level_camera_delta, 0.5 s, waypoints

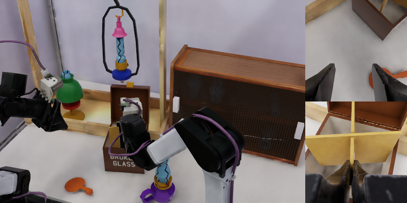R -81 732 911, -19 22 96, 98 1 19, 4. L -292 665 886, 64 50 58, 67 1 -74, 45. Camera 884, 0 55 83, 100 0 0

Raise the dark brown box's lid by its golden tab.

R498533496496507499496 L500500500501499500501
